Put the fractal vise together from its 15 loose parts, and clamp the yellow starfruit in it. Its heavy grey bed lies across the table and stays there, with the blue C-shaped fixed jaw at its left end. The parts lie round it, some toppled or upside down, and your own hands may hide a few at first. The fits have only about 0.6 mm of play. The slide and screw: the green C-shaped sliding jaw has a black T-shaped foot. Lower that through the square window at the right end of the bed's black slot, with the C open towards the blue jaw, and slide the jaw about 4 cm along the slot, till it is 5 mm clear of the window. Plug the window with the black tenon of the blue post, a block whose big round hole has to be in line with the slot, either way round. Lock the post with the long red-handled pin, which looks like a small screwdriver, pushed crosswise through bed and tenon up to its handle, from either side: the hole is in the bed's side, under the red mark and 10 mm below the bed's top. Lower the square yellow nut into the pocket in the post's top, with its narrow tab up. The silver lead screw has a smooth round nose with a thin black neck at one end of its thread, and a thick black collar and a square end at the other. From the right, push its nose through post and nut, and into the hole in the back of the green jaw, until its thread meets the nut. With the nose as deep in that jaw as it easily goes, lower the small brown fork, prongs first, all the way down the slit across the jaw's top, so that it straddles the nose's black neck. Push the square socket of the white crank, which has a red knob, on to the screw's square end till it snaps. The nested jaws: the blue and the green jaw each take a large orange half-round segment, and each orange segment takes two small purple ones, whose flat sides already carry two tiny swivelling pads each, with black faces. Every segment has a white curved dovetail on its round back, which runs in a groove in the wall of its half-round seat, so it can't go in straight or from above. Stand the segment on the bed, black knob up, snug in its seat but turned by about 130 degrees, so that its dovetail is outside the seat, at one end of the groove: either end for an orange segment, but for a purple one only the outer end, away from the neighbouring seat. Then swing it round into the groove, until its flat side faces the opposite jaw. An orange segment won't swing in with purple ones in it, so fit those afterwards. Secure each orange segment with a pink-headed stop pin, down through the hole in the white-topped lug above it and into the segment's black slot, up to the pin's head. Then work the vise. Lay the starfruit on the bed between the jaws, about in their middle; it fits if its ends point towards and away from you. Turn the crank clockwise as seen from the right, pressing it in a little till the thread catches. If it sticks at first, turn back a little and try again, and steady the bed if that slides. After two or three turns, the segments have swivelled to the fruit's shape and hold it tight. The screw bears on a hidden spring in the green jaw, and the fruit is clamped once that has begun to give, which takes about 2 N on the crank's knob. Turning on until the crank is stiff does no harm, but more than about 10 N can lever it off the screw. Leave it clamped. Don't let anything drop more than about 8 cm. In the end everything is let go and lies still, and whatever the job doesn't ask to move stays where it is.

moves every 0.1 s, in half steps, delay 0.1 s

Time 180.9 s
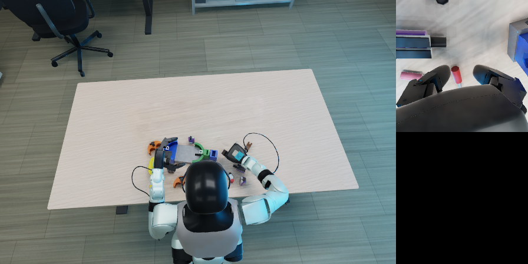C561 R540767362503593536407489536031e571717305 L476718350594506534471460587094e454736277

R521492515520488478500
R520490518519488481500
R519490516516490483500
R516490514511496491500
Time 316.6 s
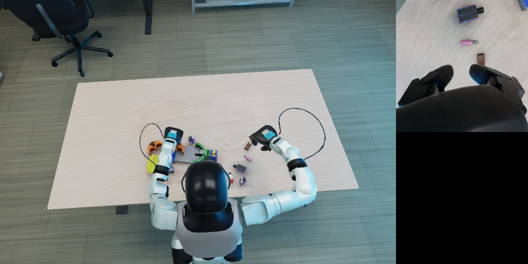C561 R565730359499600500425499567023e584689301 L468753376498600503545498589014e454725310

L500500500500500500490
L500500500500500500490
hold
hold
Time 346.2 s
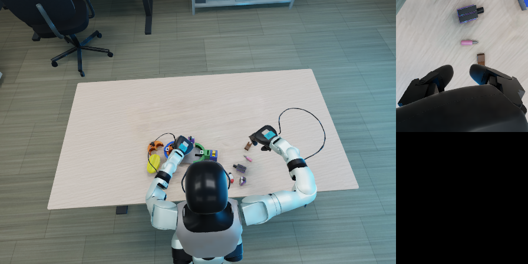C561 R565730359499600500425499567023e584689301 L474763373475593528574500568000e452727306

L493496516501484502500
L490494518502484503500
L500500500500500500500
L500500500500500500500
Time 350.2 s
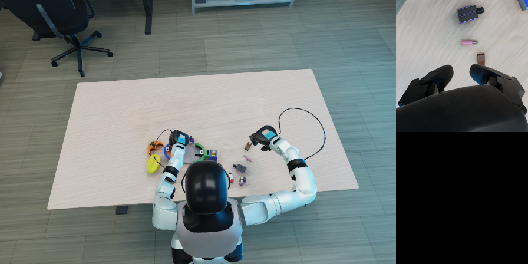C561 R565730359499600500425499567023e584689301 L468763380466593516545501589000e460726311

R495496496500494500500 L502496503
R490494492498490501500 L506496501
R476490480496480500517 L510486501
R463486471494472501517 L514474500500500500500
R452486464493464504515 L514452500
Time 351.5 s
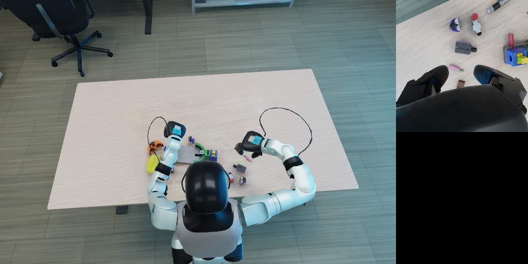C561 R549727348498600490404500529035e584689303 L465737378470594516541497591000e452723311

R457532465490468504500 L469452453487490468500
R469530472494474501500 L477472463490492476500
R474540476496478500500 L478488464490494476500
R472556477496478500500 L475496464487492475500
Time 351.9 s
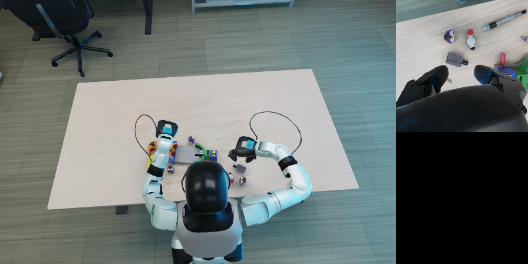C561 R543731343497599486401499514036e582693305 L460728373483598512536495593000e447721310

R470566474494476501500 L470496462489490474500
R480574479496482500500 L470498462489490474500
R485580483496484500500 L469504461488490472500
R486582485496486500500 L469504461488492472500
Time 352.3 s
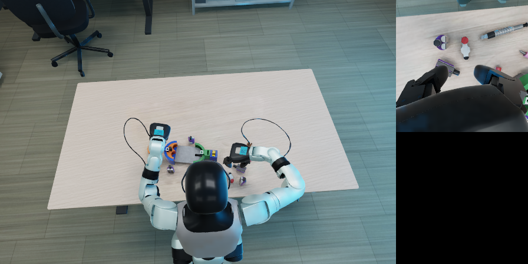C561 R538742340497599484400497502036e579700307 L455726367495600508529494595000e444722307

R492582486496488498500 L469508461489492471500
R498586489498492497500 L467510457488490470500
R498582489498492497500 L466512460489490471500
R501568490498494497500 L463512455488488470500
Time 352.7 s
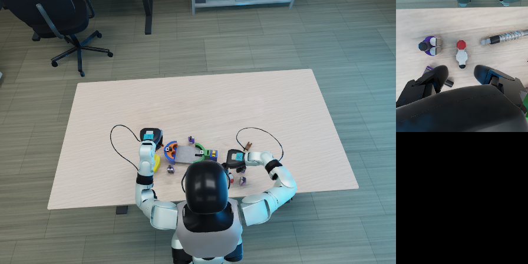C561 R536756339497598483400496497036e575707309 L449726361510599504522493597000e441723302

R501554490 L457516449486488466500e478504453
R499532491 L456516447487488463500e478504453
R497518492 L461514451488490465500
R499506494 L472512463492492472500
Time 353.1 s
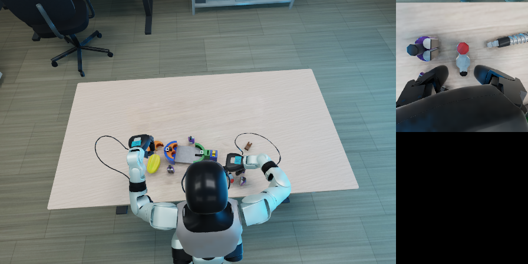C561 R536764339499598482400498495036e572711310 L442727354528596501513495599000e438724295

R496504493 L475514466491494477500
R496504493 L478516471491494482500
R496504493 L480516472489496483500
R497502495 L484516474491496485500
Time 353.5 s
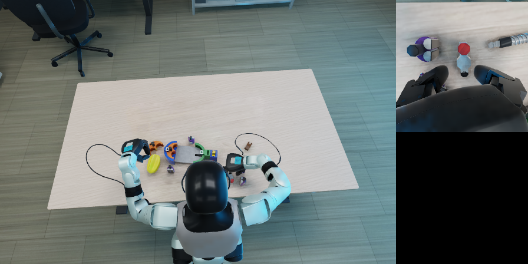C561 R536764338499598482400498495036e572711310 L438728350539592501507496600000e437724292

R498500497 L485516476492498486500
L489516479493498488500
L489516479491500489500
L489516479491500489500
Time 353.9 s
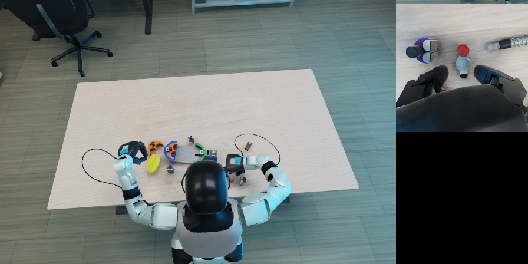C561 R536765338499598482400498495036e572711310 L436728348545589501504496600000e437725290

L492518479492500491500
L494514483494500494500
L499512487495500496500
L500512488495502496500
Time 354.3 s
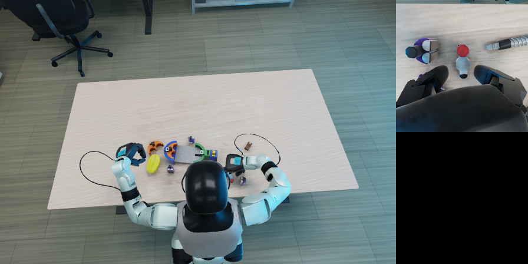C561 R536765338499598482400498494036e572711310 L434729347547588501503497600000e437725289

L500512488493502497500
L500512488493502497500
L502508492495502496500
L501506494
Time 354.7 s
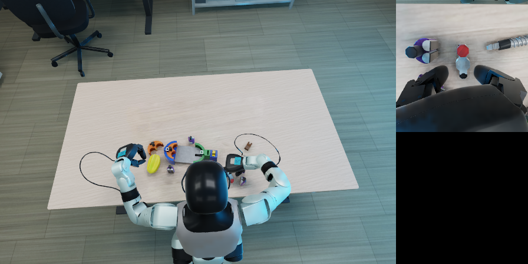C561 R536765338499598482400498494036e572711310 L434730346548588499503499600000e437725288

L501504497
hold
hold
hold
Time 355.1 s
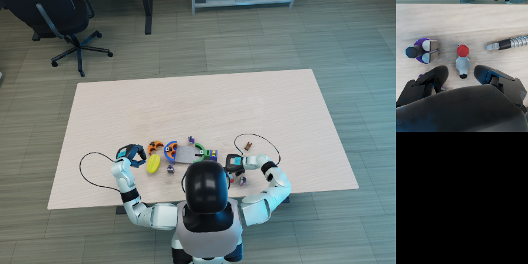C561 R536765338499598482400498494036e572711310 L434730345549587498504500600000e437725288

R498506501
R497512499
R497520499499498498500
R500524500
R503524498
R503518498
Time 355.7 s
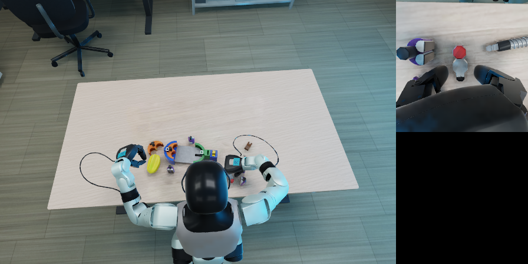C561 R535767338499598481400497493036e570712311 L434730345549587498504500600000e437725288

R502516499
R503518498
R503518498
R503514498
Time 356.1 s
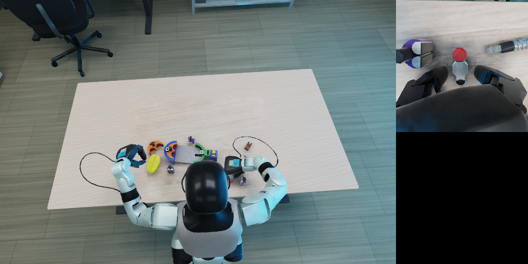C561 R535770337499598481400497493036e569713311 L434730345549587498504500600000e437725288

R503512498
R502508499501500497462
R502506499501500497462
R502504499501500497475
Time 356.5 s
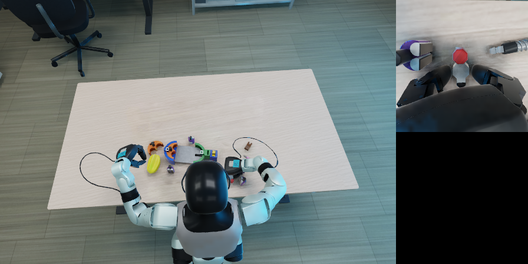C561 R535771337499598481400498494024e569714311 L434730345549587498504500600000e437725288

R501504497500498500483
R501504497500498500483
R503504498500500500483
R503504498
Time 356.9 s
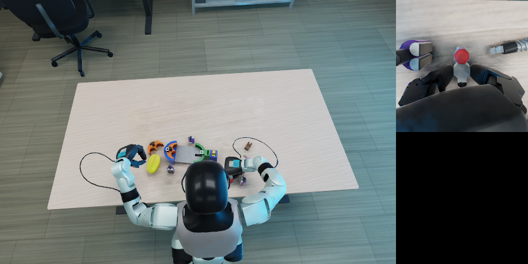C561 R535771337499598482400497493021e569714311 L434730345549587498504500600000e437725288

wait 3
R502492499
R500484500
R494464509504506500490
R488446522509512504490
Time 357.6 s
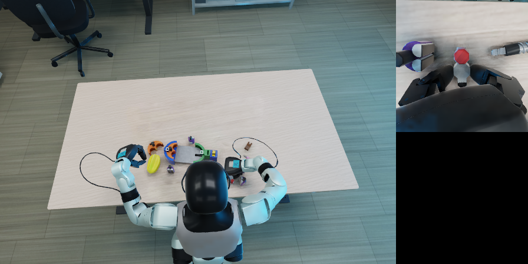C561 R536771337502598481400500493021e570713311 L434730345549587498504500600000e437725288

R478438540519522507490
R469438557525530510490
R472450557525536510490
R475456562525538510490
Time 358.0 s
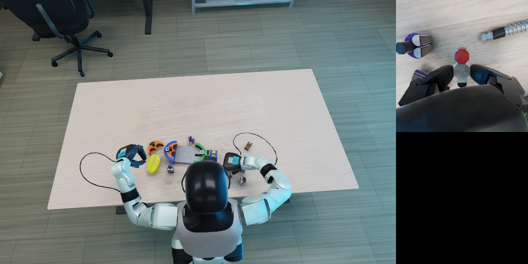C561 R533763342499600490400500505021e573712308 L434730345549587498504500600000e437725288

R485464559522538510490
R487468560522540510490
R493472554520540509490
R496474554520540509490
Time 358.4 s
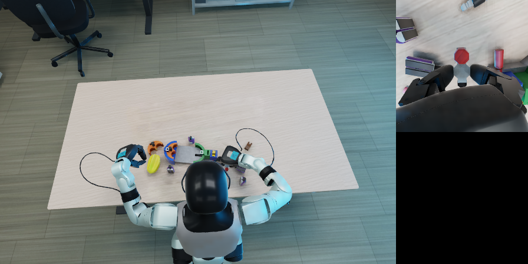C561 R531759350496600502404495526021e573714305 L434730345549587498504500600000e437725288

R505476551519542507490
R509478549519544507490
R517478546516546507490
R521478546516546507490
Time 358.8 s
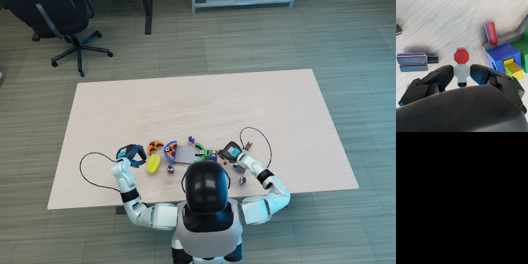C561 R531758356494599511413489549021e572717303 L434730345549587498504500600000e437725288

R527480540514544508490
R529482536513544506490
R533484531511544507490
R536484527511546507490
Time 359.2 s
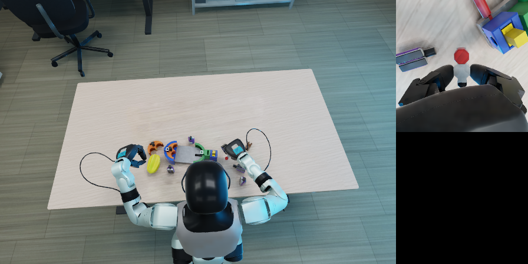C561 R535757361494598517430484569021e570720301 L434730345549587498504500600000e437725288

R540484522509546506490
R539484518509544506490
R543484513507544507490
R546486509505544509490
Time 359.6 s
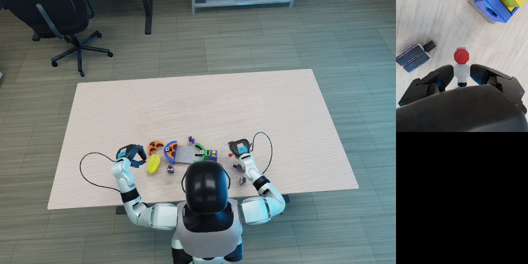C561 R542758362496598519451481585021e568723298 L434730345549587498504500600000e437725288

R546484507504544507490
R546486502504542507490
R547488497504542507490
R548488494503544508490
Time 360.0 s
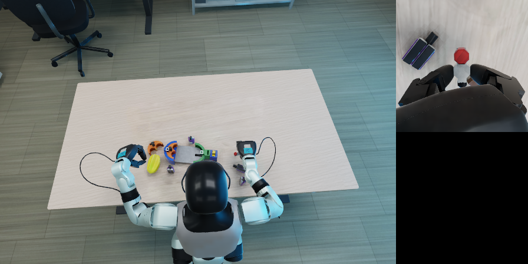C561 R549758362496598519476481595021e567725295 L434730345549587498504500600000e437725288

R548488489503544508490
R547490485501544509490
R547490481500542507490
R544490480500542507490
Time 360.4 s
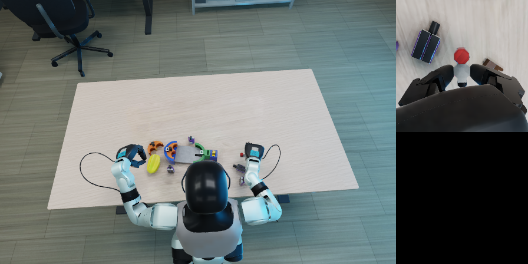C561 R556758358495598517503483599021e565727292 L434730345549587498504500600000e437725288

R544492475500542507490
R544496473500544507490
R542500469500542507490
R541500468500542507490
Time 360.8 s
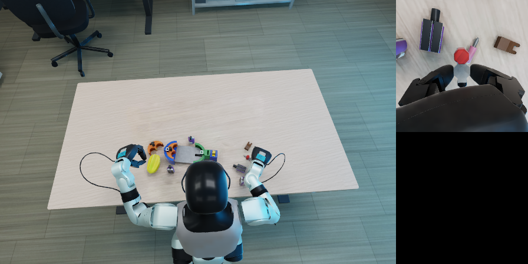C561 R562760352493599514528488595021e564728289 L434730345549587498504500600000e437725288

R538506462498542508490
R536508464498540508490
R526504474500528504490
R521504480501522502490
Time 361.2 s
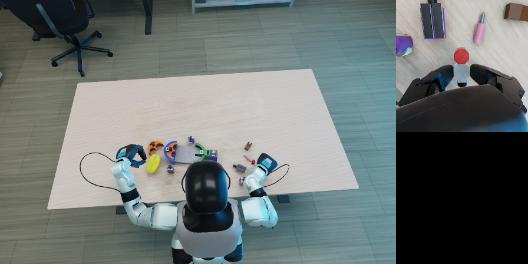C561 R568762345490599513551494586021e562730286 L434730345549587498504500600000e437725288

R517508482501518502490
R516510483501516502490
R515510486500514500490
R511508491500510500490
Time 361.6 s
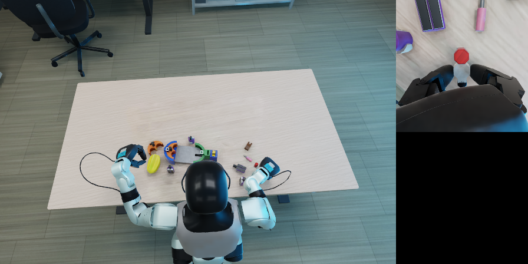C561 R570764342488598513561497579021e560730285 L434730345549587498504500600000e437725288

R509508492500508500490
R507508493502506499490
R507510493502506499490
R507510493502506499490
